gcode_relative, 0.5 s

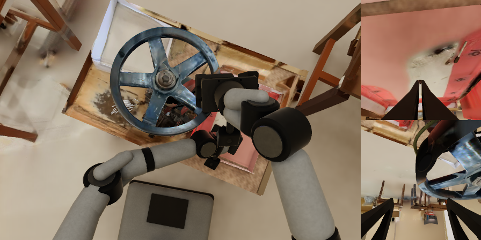R 520 -77 474, 55 14 -83, -24 97 1, 74. L 467 -157 35, 37 -10 -92, 29 96 1, 3. Camera 328 -24 1103, 14 3 -99, 18 -98 0

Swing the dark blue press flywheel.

T1 G91 G1 X0.0 Y0.0 Z0.0 A0.0 B0.0 C0.0 S75.0
T2 G91 G1 X0.0 Y-0.2 Z-0.1 A-0.1 B-0.1 C0.0 S20.2
